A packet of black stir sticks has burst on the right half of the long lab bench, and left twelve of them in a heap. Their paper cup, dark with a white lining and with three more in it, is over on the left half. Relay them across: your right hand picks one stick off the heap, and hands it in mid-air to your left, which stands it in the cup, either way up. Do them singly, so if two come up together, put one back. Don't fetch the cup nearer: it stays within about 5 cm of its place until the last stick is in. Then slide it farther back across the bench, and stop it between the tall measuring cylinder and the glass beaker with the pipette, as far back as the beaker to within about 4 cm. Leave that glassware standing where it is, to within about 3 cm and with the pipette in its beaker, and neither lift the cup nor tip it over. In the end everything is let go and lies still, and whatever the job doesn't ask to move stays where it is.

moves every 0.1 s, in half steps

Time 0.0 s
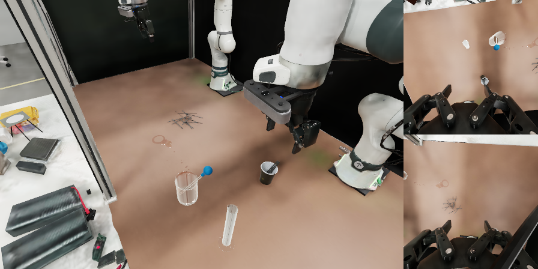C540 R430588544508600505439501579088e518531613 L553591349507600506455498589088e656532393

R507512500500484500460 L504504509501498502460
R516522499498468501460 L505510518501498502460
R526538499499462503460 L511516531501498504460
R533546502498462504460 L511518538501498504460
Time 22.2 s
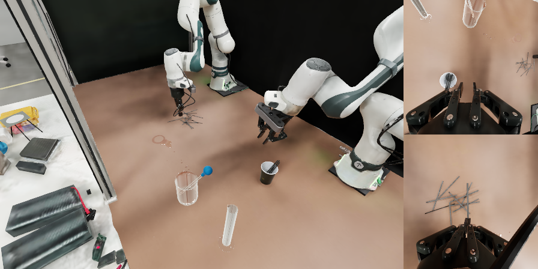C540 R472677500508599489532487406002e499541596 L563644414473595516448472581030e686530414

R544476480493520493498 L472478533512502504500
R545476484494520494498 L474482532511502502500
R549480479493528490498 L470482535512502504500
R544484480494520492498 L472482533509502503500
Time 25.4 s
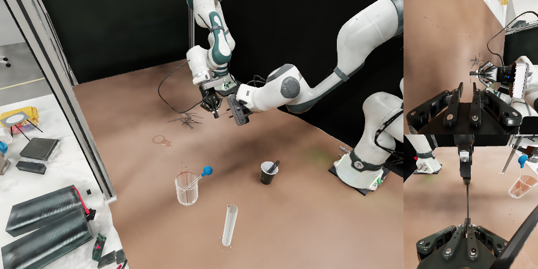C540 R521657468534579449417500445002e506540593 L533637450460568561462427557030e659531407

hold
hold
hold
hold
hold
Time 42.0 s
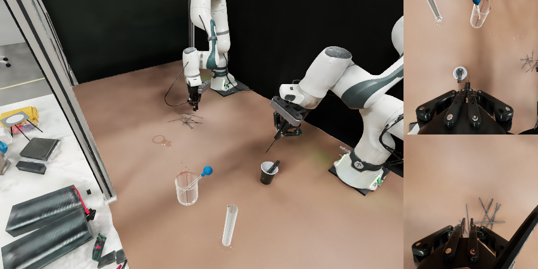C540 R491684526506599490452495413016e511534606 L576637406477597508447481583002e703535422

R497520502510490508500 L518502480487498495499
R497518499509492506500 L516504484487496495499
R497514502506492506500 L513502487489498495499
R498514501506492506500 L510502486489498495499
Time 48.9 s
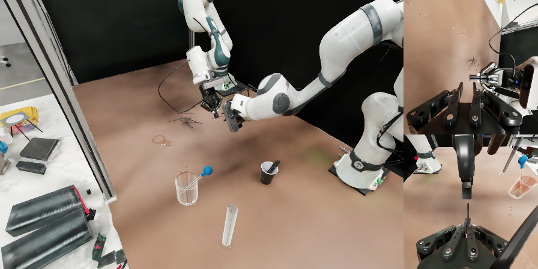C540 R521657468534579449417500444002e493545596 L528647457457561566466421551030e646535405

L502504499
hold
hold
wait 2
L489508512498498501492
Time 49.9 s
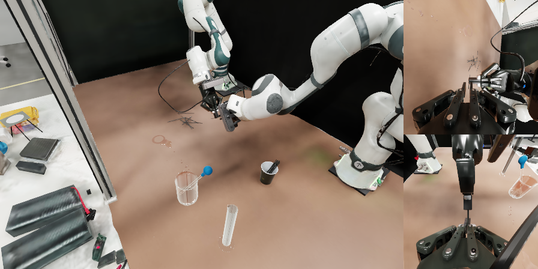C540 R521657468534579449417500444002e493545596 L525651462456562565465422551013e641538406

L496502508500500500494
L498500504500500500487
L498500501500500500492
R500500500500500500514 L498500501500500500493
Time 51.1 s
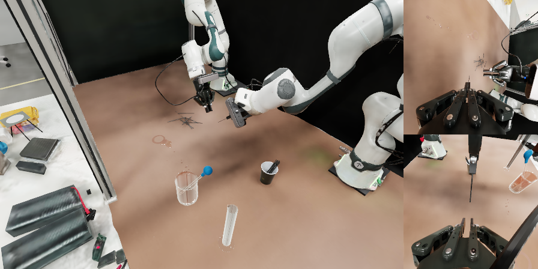C540 R512657482530584455423493436016e497539607 L533645453458572556462430560002e653532407

R457508561506484515500 L549482447484498491499
R474502537503490508500 L533486470489498495499
R476508536503490508500 L533492473492500496499
R469512543503486512500 L537496463488500493499
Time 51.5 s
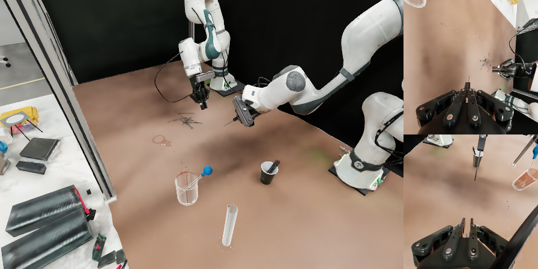C540 R504659493527588460431488428016e499537613 L541643444461578549458438566002e664530409

R455516562506486515500 L551488446486498493499
R473506538504492509500 L536486468491498494499
R478508532504490507500 L536494471491500494499
R468514541505484511500e499498520 L538496460488500493499
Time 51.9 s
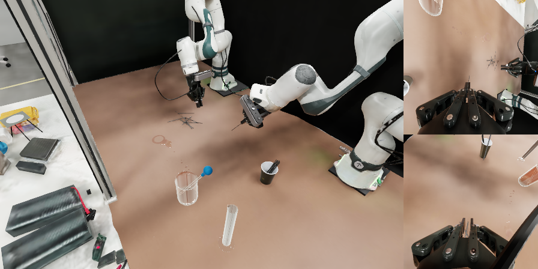C540 R497662502523591466439486422016e501535617 L548641436464583542456445571002e673529410

R453520559506484513500 L551490446486498493499
R473510538503492508500 L536490468491498497499
R480512531503490508500 L533496470489498495499
R471518539505484511500 L537500463488498493499
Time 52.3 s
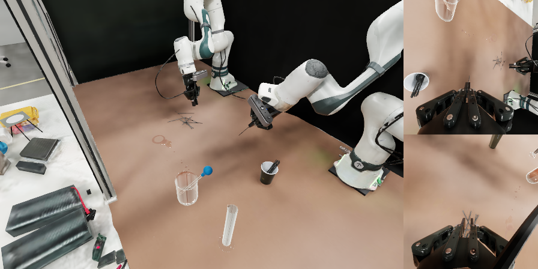C540 R492665509520593470446485417016e502535620 L554639430465587536454451574002e682529412

R456528556508484512500 L553494447484498491499
R470516535504490507500 L536492468489498495499
R477518530504490507500 L532498469489498495499
R473526538507484510500 L537502463487498495499
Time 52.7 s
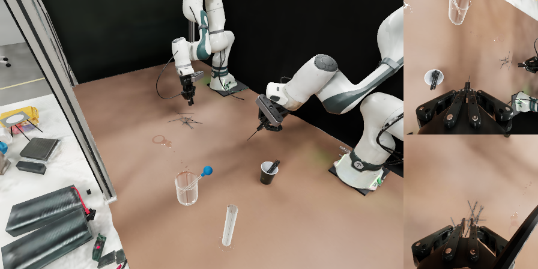C540 R484670520516596477457486411016e502535621 L563639421469591527451460578002e691531415

R458536552508482512500 L551498446483498492499
R474522530502490506500 L535494469489498495499
R478526525504488507500 L530498473489498495499
R474536530508482512500 L531504464486498493499
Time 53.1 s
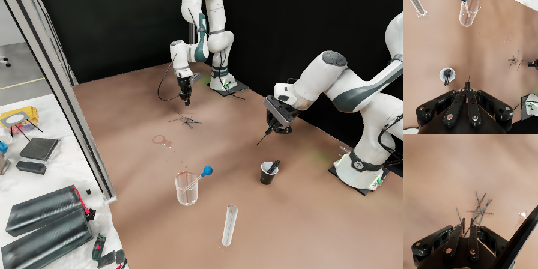C540 R479675527513597481466487407016e502535621 L569638415471594521450467580002e697532419

R471536532508484512500 L535500462486498493499
R479530519507484510500 L531496471486498493499
R485532517508482509500 L525502473483498492499
R485530513508482509500 L525502473483496492499
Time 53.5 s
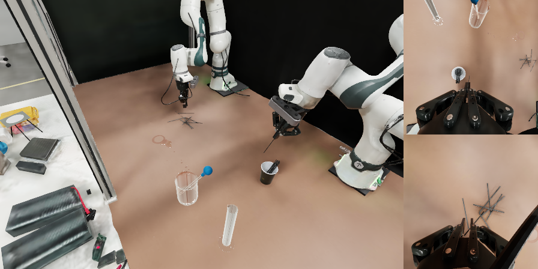C540 R474683533507599490481492402016e501536615 L576638407476597509448480583002e702535424

R489524505508484509500 L520500479486496493499
R492522503507486507500 L517500482487498495499
R494518502507488507500 L512502482487498495499
R494516502506488506500 L512500485489498495499
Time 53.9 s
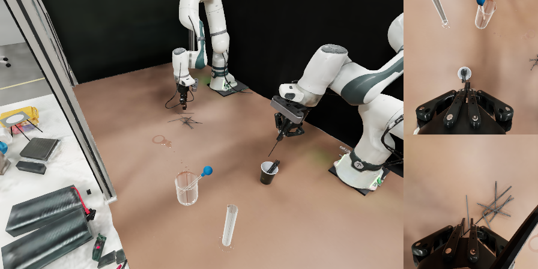C540 R473687535503600496492496400016e499537612 L578638404480598500446489584002e704536427

R494516502505490504500 L513502487489498495499
R499516498505492504500 L510500486492498496499
R497516499505492504500 L510502486492498496499
R499510498504494502500 L508500487493498497499
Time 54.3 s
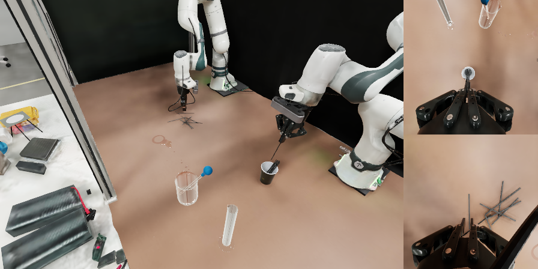C540 R473690535500600500498500400016e497538610 L580638402482598495446494584002e704537428

R498506497 L506500494
R496502498 L503500498
L503502498
L502502496
L502500496
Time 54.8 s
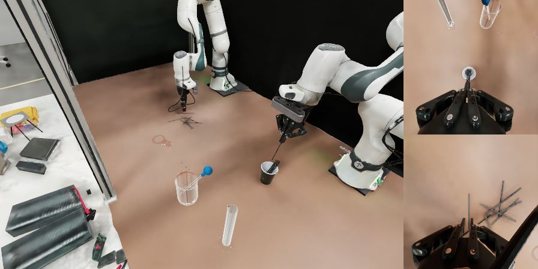C540 R473690535500600500499500400016e496539610 L580638402482598494445495584002e704537429

hold
hold
hold
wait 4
R500514500 L496524498
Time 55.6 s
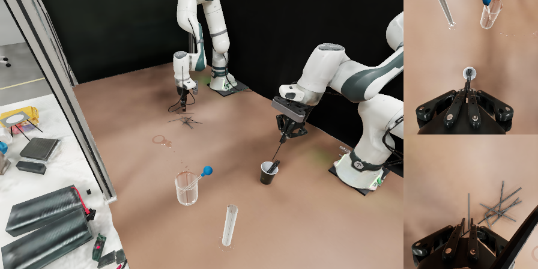C540 R473690535500600500499500400016e495539609 L580638402482598493445496583002e703537429

R500528500 L492550496
R501530497 L487572495
R498518497 L482574495
R496506498 L483560497
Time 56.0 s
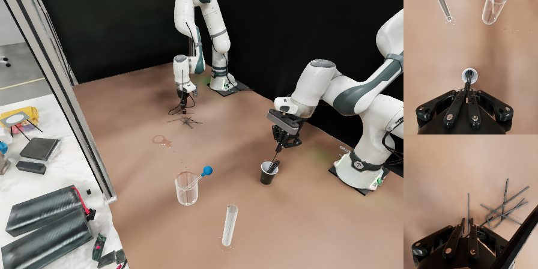C540 R473695535501600500499500400016e491542608 L579650401483598493445496583002e695534426

R500506500499500503495 L485562496
R500506500500500500495 L487566495
R502504499 L491552497
R499502498 L491536497
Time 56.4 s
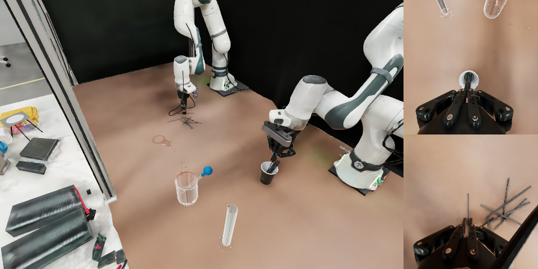C540 R473696535500600500499500400011e491543607 L576663400483598494445496583002e682530421

R500502500 L493524497
L494522499
R500502500 L496516498
R500502500 L499504498497500499514
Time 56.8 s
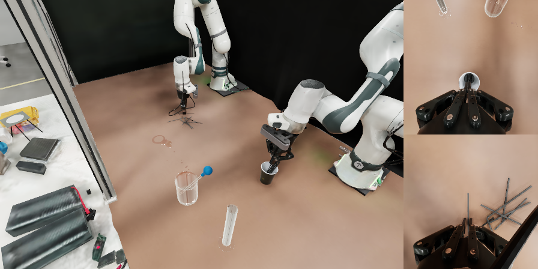C540 R472696535500600500499500400011e490543607 L576666399483598493445496583003e678530419

L499500503497500499512
R500502500498500501489 L498488501500498500510
R500502500500500500489 L498476501
R501490502500500500491 L492462510507502503500
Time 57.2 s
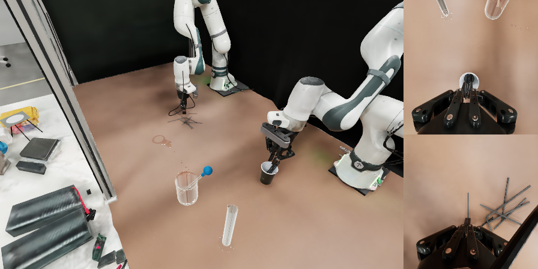C540 R472696534500600500499500400002e491542607 L575663400482598493444496583014e680530420

R502480503 L487456521511502505500
R505456497496504498500 L479454529519502507516
R509440492495510496500 L473454535522504507516
R521438478491516494498 L466458542522504507513
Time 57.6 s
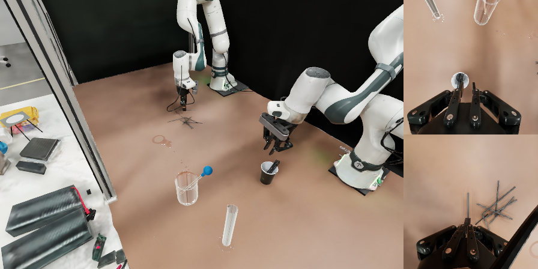C540 R473688533502600497493497400002e497539610 L570653406478597505446483583028e685530419

R531446467490518492498 L466464542517502508500
R532458466490516492498 L471474539513502505500
R529464464493514493498 L471480536515502504500
R536468456493516493498 L467482537515502504500
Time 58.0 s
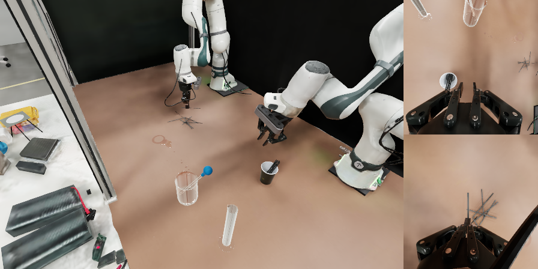C540 R480679524507599490481491402002e503535612 L563647413474595515448473581030e685530417

R542466448492518491498 L463478542516502506500
R523478470497510495498 L479490526509502503500
R520482472497510495498 L481492525509502503500
R531480460493514493498 L472490533513500505500
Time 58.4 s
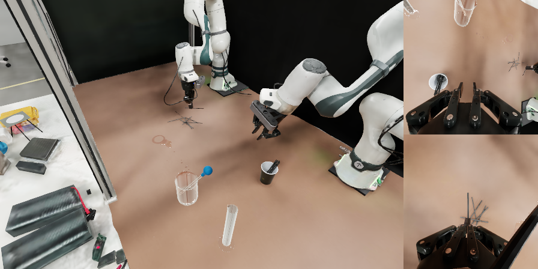C540 R485675518510599486472489405002e504535612 L559645418472594521449467580030e682529415

R544472441490516490498 L459484547517502508500
R526484468497510495498 L475494524508502504500
R522486468496510493498 L479496522508500504500
R530484458494514492498 L472492533511500505500
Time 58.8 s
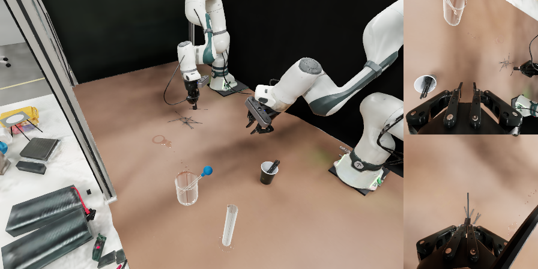C540 R492671508514597479461486409002e503535610 L553642427468590530451457576030e678529413

R544478441490516490498 L460490549516502506500
R527488465497510495498 L474498525509502503500
R522490468496510493498 L476500521509502503500
R529486457494514492498 L472498531511500505500
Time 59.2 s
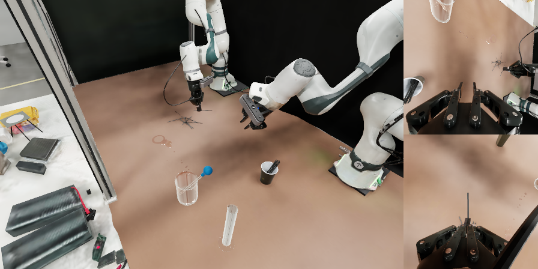C540 R499668499518595474452485413002e502536608 L547640433466586537454450573030e673529411

R543478439492516488498 L461496546514502507500
R528488467497510495498 L475502524508500504500
R522488468496510493498 L482502520509500503500
R529486457495516489498 L478500525512500507500
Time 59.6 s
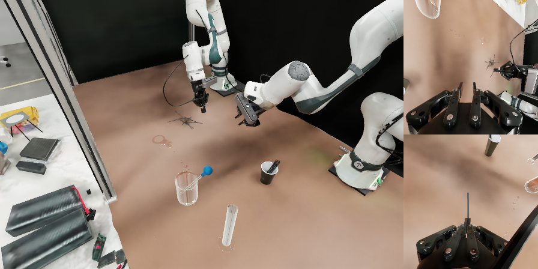C540 R506665490521593469443486419002e501538605 L542639440463582544456443569030e668529409

R545482438494516487498 L471504536514502507500
R542482440493518486498 L469510533517502508500
R533482446493520486498 L473508528517502508500
R525488462494514487498 L479506519514502507500
